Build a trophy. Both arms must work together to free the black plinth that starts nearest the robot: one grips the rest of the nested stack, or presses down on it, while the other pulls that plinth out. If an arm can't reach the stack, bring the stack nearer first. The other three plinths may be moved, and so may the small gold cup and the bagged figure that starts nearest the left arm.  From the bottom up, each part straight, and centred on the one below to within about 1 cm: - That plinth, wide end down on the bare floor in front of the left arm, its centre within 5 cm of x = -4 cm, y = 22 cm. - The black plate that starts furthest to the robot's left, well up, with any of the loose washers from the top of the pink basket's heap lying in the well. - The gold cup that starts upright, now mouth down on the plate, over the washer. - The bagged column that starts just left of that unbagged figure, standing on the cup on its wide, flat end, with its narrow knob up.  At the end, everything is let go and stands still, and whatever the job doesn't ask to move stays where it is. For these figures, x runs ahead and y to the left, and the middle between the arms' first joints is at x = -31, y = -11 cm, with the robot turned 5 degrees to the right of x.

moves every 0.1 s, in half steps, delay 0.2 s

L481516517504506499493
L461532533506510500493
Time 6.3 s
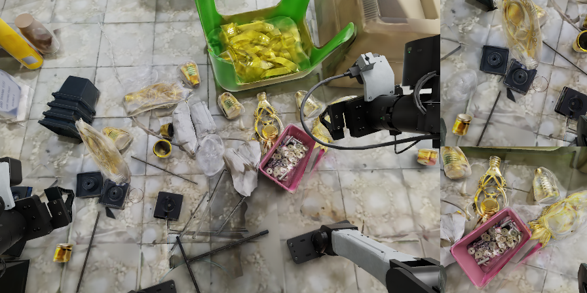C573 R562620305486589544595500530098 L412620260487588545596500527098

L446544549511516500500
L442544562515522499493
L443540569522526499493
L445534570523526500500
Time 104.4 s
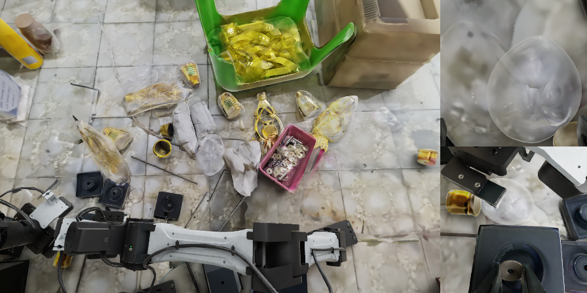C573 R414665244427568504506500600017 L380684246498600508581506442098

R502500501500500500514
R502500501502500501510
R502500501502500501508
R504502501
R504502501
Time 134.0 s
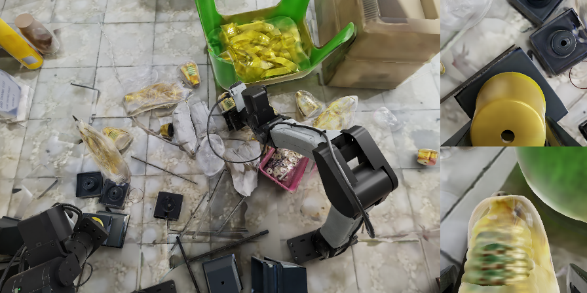C573 R508691343460570559583500556082 L414663244473593524568501573048

R500498500497500497460 L503506499500500500527
R500498500497500497460 L503506499498500499524
R500498500496500499460 L500506500
R500498500496500499460 L500504500
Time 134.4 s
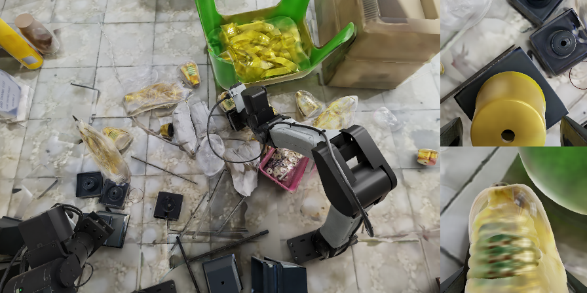C573 R508692342461571559583500556060 L414663244473593524568500573074

R500498500498500499460 L500504500
R512476485 L501494498504500501500
R522454468 L501484498509500503500
R532432452 L501472498515500505500
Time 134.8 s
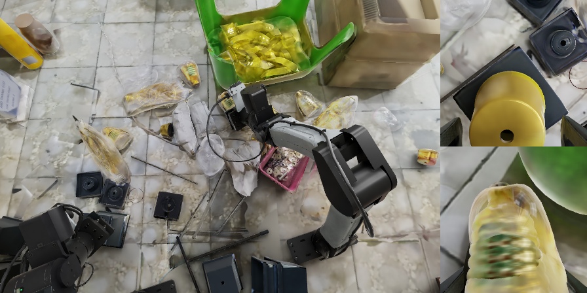C573 R508692342461572558583500556060 L415663244473593524568500573074

R530434458 L500474500515500505500
R528414446505496504490 L501440503504500499500
R531408426504494506490 L501406503491502495500
R514418409504484508490 L512398509494508487500
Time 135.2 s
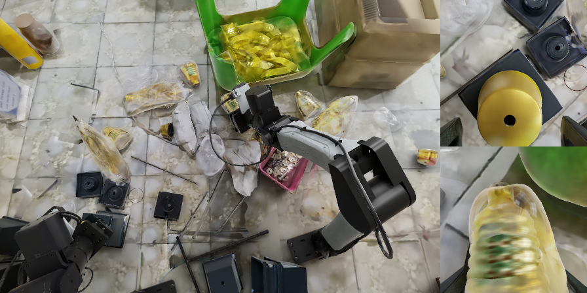C573 R511683337461572558583500556060 L415659244471591530568498573074

R485424412507476515490 L529420502497516480500
R463448419508472518490 L543460486493520472500
R451470417506466519490 L553478489495528466500
R443468422509464522490 L554480498502530465500
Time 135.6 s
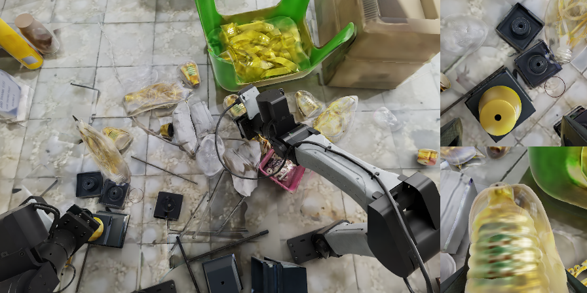C573 R511671325454568557579502562060 L415644248475591534571494570074

R443460439515468524490 L549484501505528468500
R437448443520466528490 L551484506508530467505
R434442442522466533490 L554482511510532465505
R440442449521468531490 L550482509512528468500
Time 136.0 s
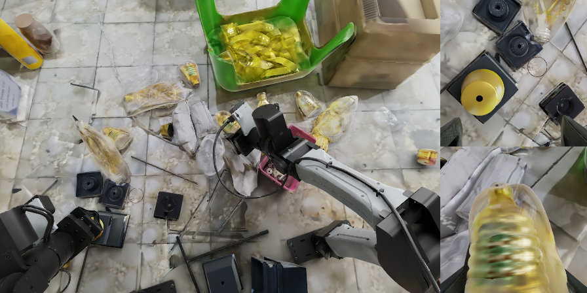C573 R504672314442566548568506573060 L420643249490592537576483563076

R437438445520466533490 L552480510513530469500
R435436445522466533490 L553478513516530467500
R442440447520468533490 L549478511515528469500
R440440442522466533490 L551478512516530467500
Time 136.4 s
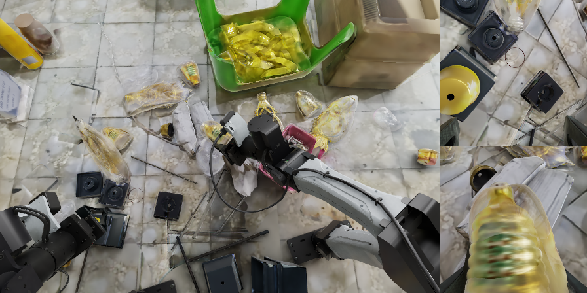C573 R495669306429558541556509582060 L425642251506590542580470553079

R439436440523464536490 L553476513517532466500
R445438446520468533490 L550478509514528467500
R443438441520466533490 L552476510517530466500
R441440438519466535490 L554474511519530464500
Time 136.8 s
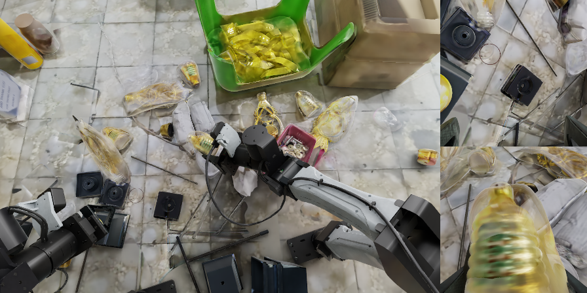C573 R486666297418548532541510590060 L430641253521586547581458541079

R449452441519468530490 L550474509516528467500
R448458437517466530490 L554474511517528466506
R446460436517466530490 L556474510517530464506
R451462440515468529490 L550474508517526466500
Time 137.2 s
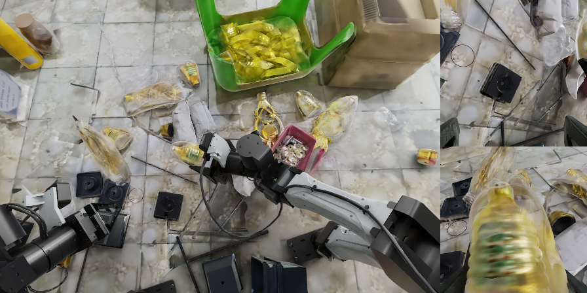C573 R477660290409536522527509596060 L435640256535580549580447529081

R448460437515466529490 L553474506517528464500
R452456438516468531490 L553476506516528461500
R451452440516468531490 L554478504514526462500
R466452458514476526490 L544480501510520467500
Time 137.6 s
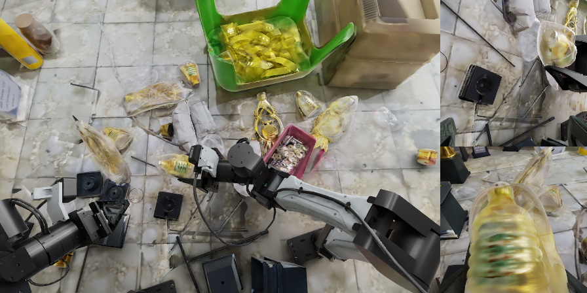C573 R469659281404528509511507599060 L440638258548572550576437516084

R472448466514480526490 L536482496507514475500
R472444471514482526490 L526482492506510479500
R471448468515482524490 L522486491502508482500
R475454470512482521490 L523488489500506483500
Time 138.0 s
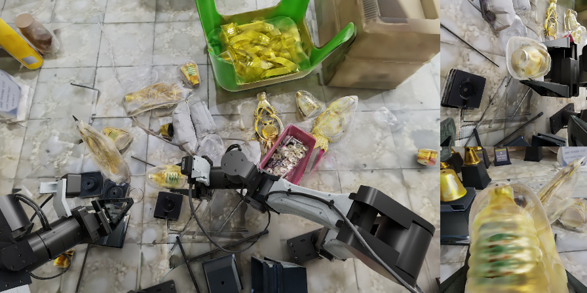C573 R464658275402522501502505600060 L442637260555566550573432509084

R479456475512484521490 L523490489500506483500
R482458479510486520490 L519490490499504485500
R484460479510488519490 L513492494500502487500
R484460479510488519490 L510494497501502492500
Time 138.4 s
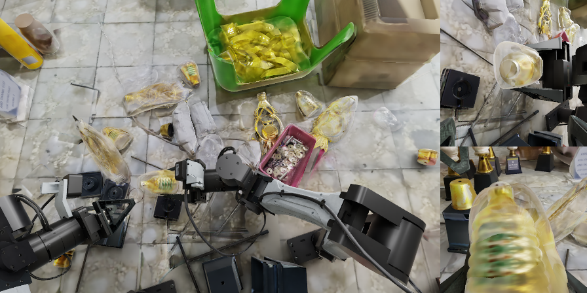C573 R461656272402518495495503600060 L444636259559564549570429507084

R484460479510488519490 L503498499
R489464483509490516490
R494466487507492515490
R497468490508494513490
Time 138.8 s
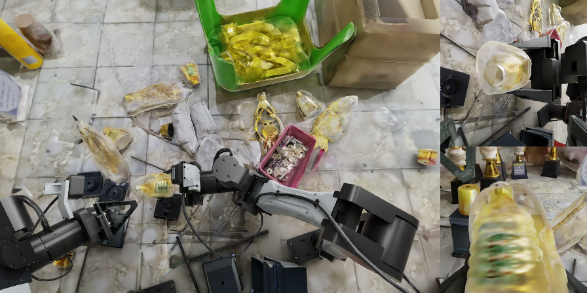C573 R459655270401515492492501600060 L445635258563561548567426505084

R496468492508494513490
R498470493508494513490
R498470493508494513490
R498474495507496511490
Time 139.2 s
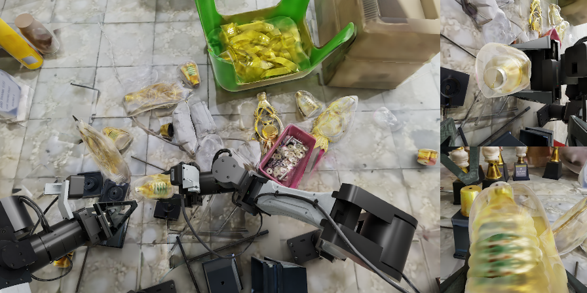C573 R458654269401514491491501600060 L445635258563561549567426506084

R499482497504496508490
R499490497
R500496500
hold
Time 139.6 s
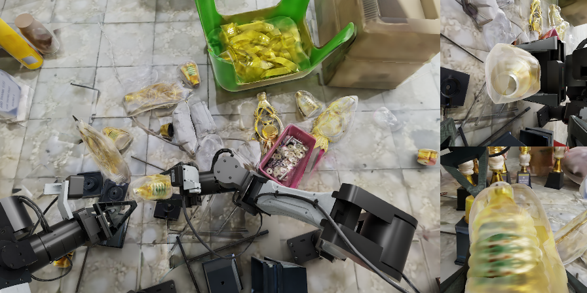C573 R458651268401509489489498599060 L445635258563561549567426506084

hold
R501504503
R501504503
R501504503
R501504503
R501504503
R501504503
R501504503
R501504503 L519516518501496498500
L538532535503494492500
L543532541505492493500
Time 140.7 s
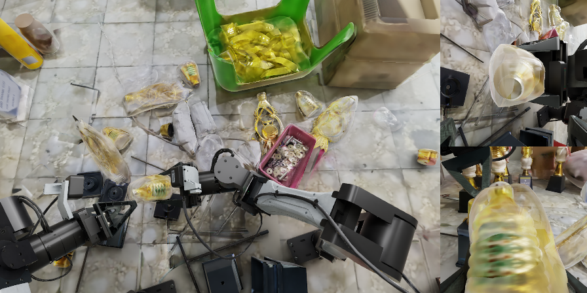C573 R458650268401509488488497599060 L445636258563561548567426507084

L532514546510492497500
L518500549515490501500
L517500547514492503500
L519504541511494504500
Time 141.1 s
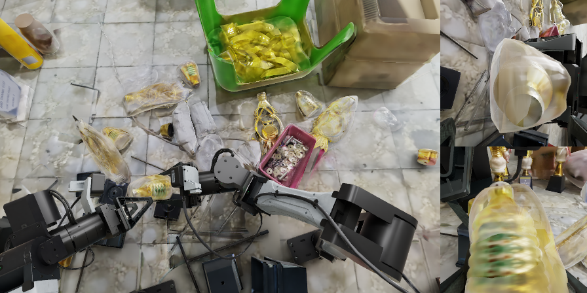C573 R458650268401509488488497599060 L452644262566559547562422511084

L511496534511494506500
L503490527511494506500
L497486520512496509460
L497488514510498508460
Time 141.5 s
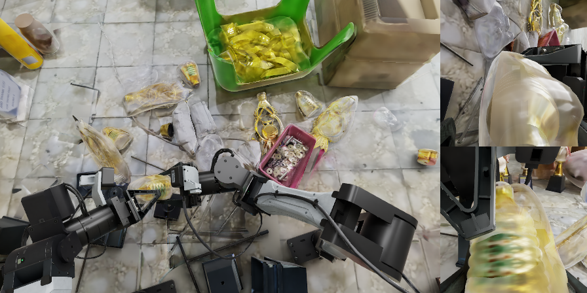C573 R458650268401509488488497599060 L455646265565558548561422511084

L500488511510498508460
R500494500 L497490509508498507460
R500494500 L494490511508496507460
R499494502 L494492511508498507460
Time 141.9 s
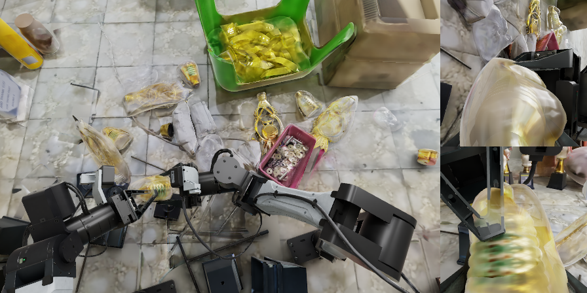C573 R458651268401510488488498599060 L456645265565558549561422510046

R499496502 L494492511508498507460
L494494511507498505490
L494496511505498504490
L494496511506498502490
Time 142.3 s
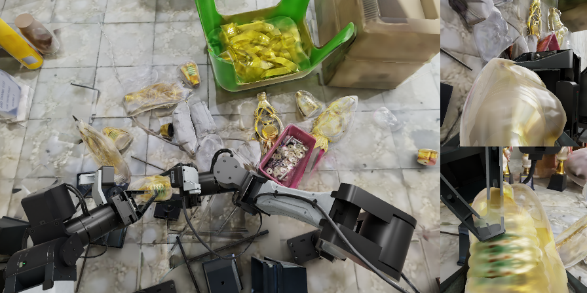C573 R458651268401509488488498599060 L456645265564558550563423510046

L495496509
R500500500500502500530 L497498508
R503500499500500500530 L498498506
R503500499500500500526 L499498504
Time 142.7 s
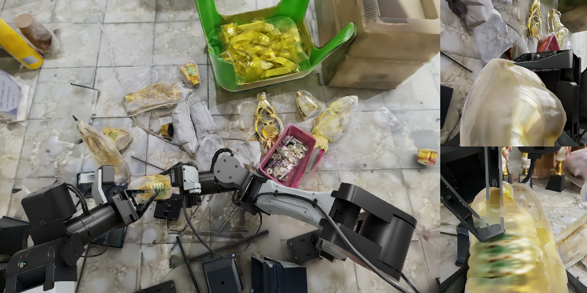C573 R458651269401509489489497599064 L455645266563558551563423509046

L506502489495502496490
L510504484492504493490
L511504483492504493490
L510504484492504493490
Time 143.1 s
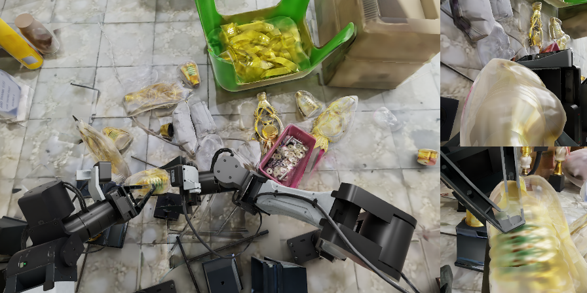C573 R458651269401509489489497599089 L454644269561558554566425506046

L510504484492504493490
R527498501 L509502486494504494490
R552496504 L508500490496504494490
R546494502 L476492489497502501490
R526488503 L445486487498502506490
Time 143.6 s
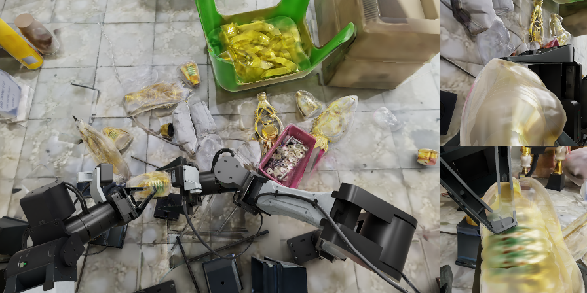C573 R460652268401510489489498599089 L455645267562559552564424509046

R508492496 L426480488498502510490
R506498494 L430480477498506523490
R506498496 L443486463494510534490
R506498496 L447490451489510543490
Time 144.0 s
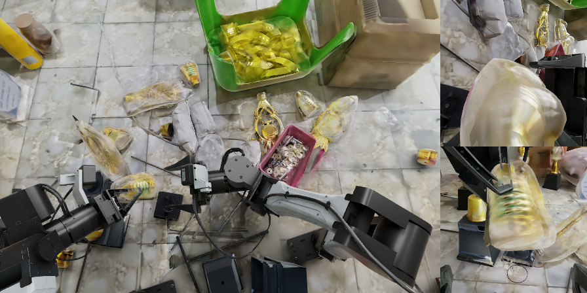C573 R463650269401509490490497599089 L444642266558561554567427511046

R505498498 L442498449484508550490
R504498499 L434502448481506553490
L432504448480504555490
L428502446480504556490
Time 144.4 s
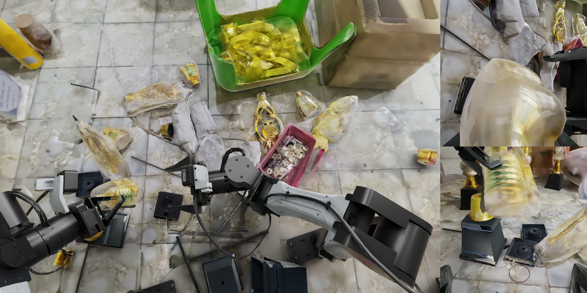C573 R464650269401509489488498599089 L436638260547572551580441509046

L426502446479504558490
L424498445481502559490
L424494445481502559490
L426492446483502558490
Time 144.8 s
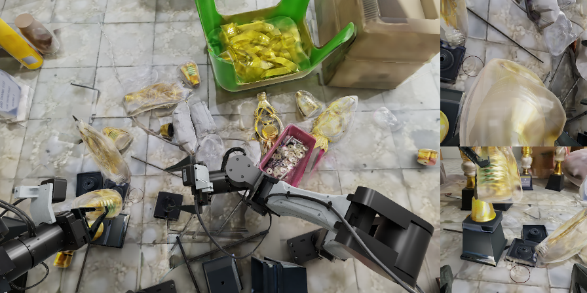C573 R464650269401509488488497599089 L428638255531583546591460511046

L430492452485502554490
L436494458485500548490
L450504467487498536490
L459510477490498528490
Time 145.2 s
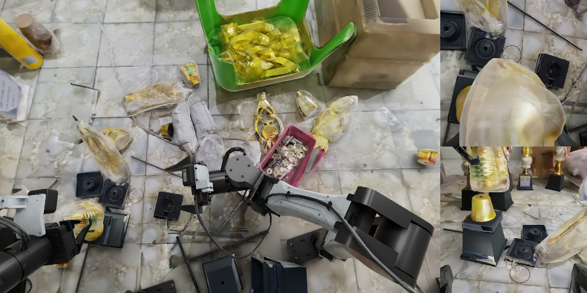C573 R464650269401509488488497599089 L419637248510591541598484511046

L466516481492498523490
L471522485493498519490
L472524490494496517490
L468520495496496518490
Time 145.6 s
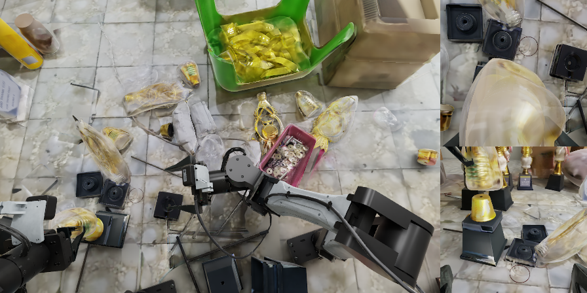C573 R464650269401509488488497599089 L417639245505593537599491510046

L467518499498496518490
L467512499500496519490
L468508501500496517490
L470502502500496517490
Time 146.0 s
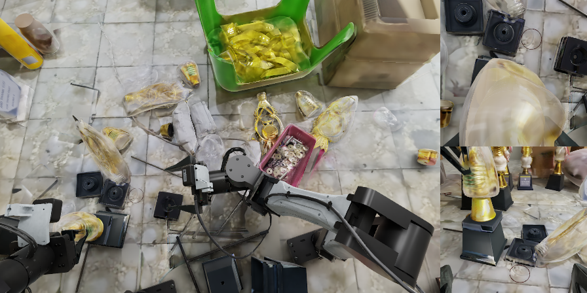C573 R464650269401509488488497599089 L417642244504593536599492510046

L471502502501496515490
L473502503499496515490
L474502501499494515490
L478500503500496513490
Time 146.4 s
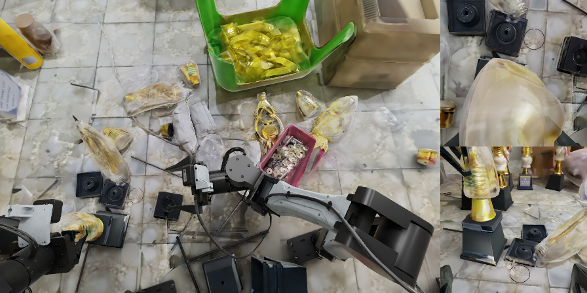C573 R464650269401509488488497599089 L416642244502593536599494510046

L485500501499496508490
L491500501
hold
hold
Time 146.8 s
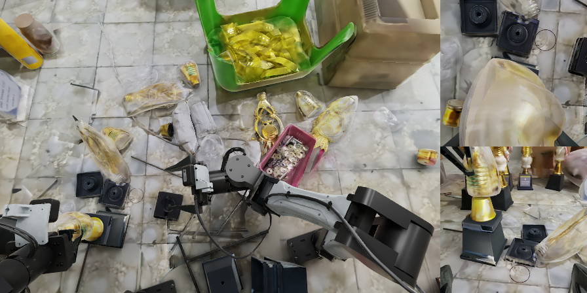C573 R464650269401509488488497599089 L413643244496593536599500511046

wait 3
L503504499497500497490
L503508497492498497490
L503508497492500497490
L503508497494500498490
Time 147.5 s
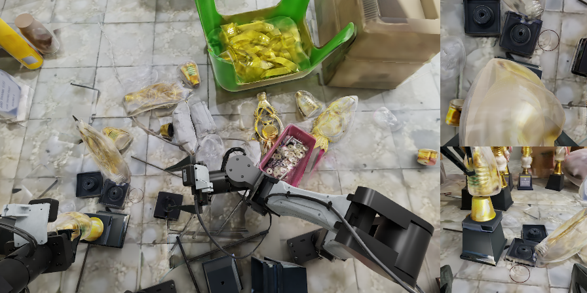C573 R464650269401509488488497599089 L413643244495593535599501512046

L503506497495500496540
L505506498495500496540
L505506498495500496539
L504506499495500496508
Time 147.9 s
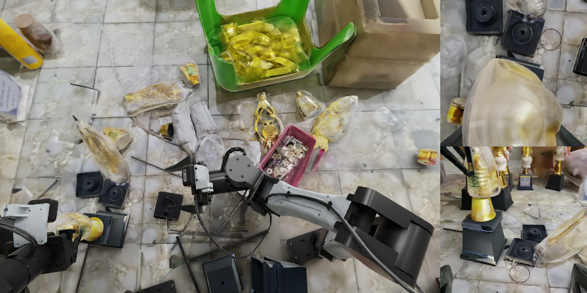C573 R464650269401509488488497599089 L413643244495594535599501513083

L505506498495500496500
L505504498
L505502498
L503500497
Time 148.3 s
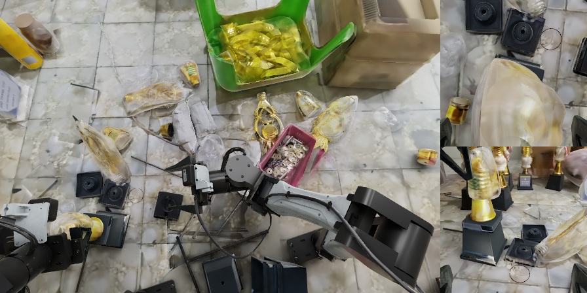C573 R464650269401509488488497599089 L412643244495594534599500513090

L505472491510494502500
L507442486522488504500
L510414478533482508500
L513394477543480509500
L516390478547480506500
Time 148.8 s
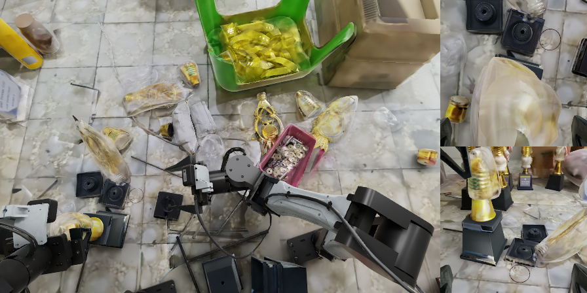C573 R464650269401509488488497599089 L413639242491592538599502517090

L519396481544482503500
L518428492532490499500
L517458500522496497500
L515480505513500494500
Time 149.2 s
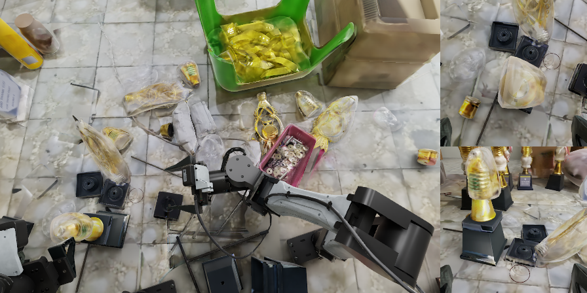C573 R464650269401509488488497599089 L413624238481582553596504529090

L511484506510502495500
L509484505510502497500
L509484505511502500500
L504484506508502501500
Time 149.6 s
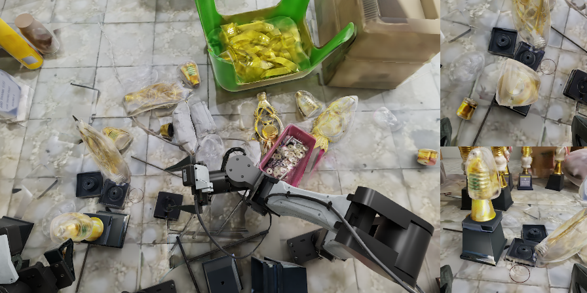C573 R464650269401509488488497599089 L415624238482582555596501529090

L503486503508500501500
L501490503
L500496500
hold
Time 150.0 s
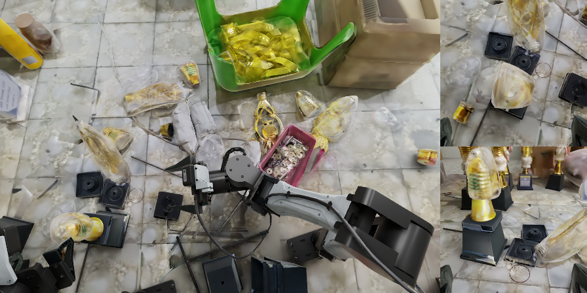C573 R464650269401509488488497599089 L415622238483580557596499529090

hold
L497500503
L497500501
L497500501
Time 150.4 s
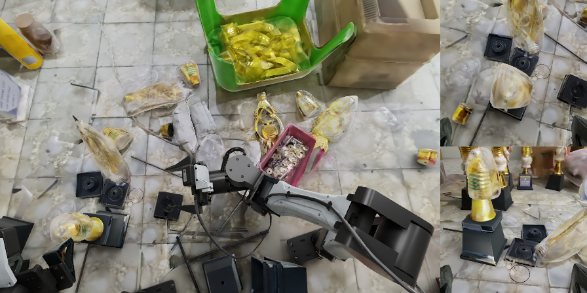C573 R464650269401509488488497599089 L416622238483580558596499529090

hold
L497500501
hold
hold
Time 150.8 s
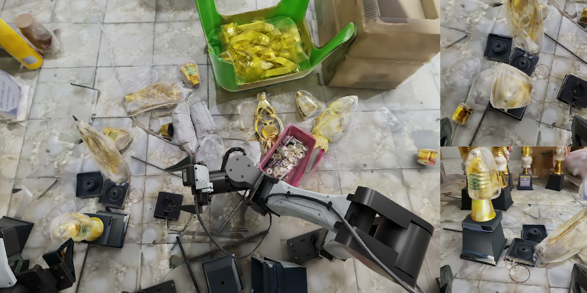C573 R464650269401509488488497599089 L416622238483580558596499529090

hold
hold
hold
hold
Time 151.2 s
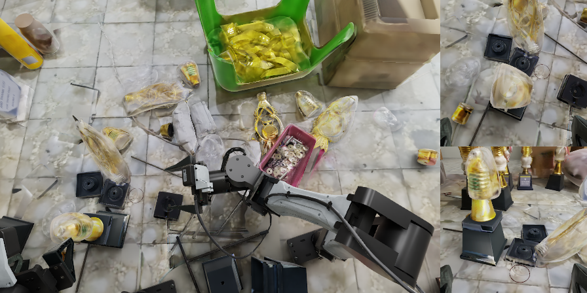C573 R464650269401509488488497599089 L416622238483580558596499529090

hold
hold
hold
hold
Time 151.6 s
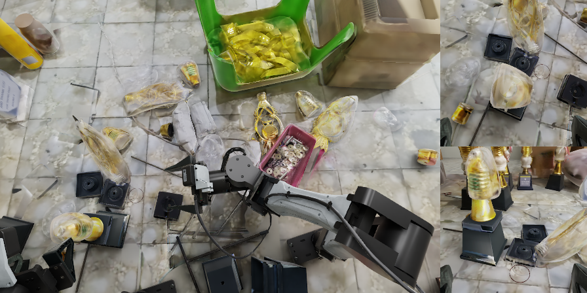C573 R464650269401509488488497599089 L416622238483580558596499529090

done
